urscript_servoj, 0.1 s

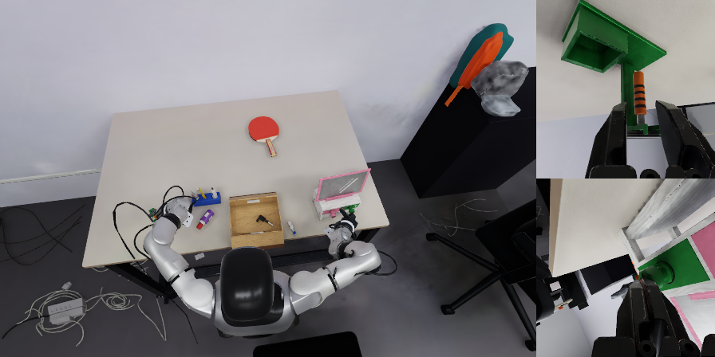R joints -67 -85 122 -15 -25 57 18, 307 -374 70, 70 -51 -51, 71 56 42, 0. L joints -91 57 -126 24 4 18 -59, 344 346 74, 20 62 -76, -95 31 1, 23. Camera -134 -40 1051, 54 -2 -84, -5 -100 -1
servoj([-1.1766, -1.4752, 2.1332, -0.2668, -0.4351, 0.9932, 0.3188]) # right
rq_move(255) # right
servoj([-1.5875, 1.0001, -2.2043, 0.4274, 0.0650, 0.3080, -1.0329]) # left
rq_move(185) # left

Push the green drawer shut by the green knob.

servoj([-1.1836, -1.5408, 2.1485, -0.3109, -0.4630, 0.9837, 0.3068]) # right
servoj([-1.6498, 0.9673, -2.1945, 0.3409, 0.0679, 0.3531, -1.0944]) # left
rq_move(182) # left
